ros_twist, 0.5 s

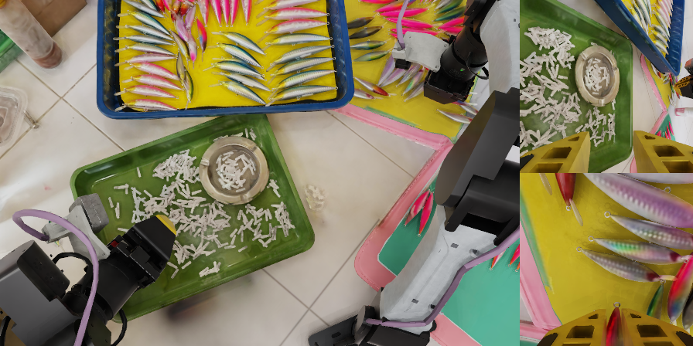R 322 -424 41, -1 2 -100, 66 -75 -2, 10. L 261 83 157, 49 -64 -59, 2 -67 74, 29. Camera 144 -16 768, 21 -9 -97, -39 -92 0

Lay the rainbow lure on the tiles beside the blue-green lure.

right_twist: {linear: {x: -0.047, y: 0.209, z: 0.100}, angular: {x: 0.26, y: -0.02, z: -0.42}}
right_gripper: {position: 0.000}
left_twist: {linear: {x: 0.000, y: 0.000, z: 0.000}, angular: {x: 0.00, y: 0.00, z: 0.00}}
left_gripper: {position: 0.029}
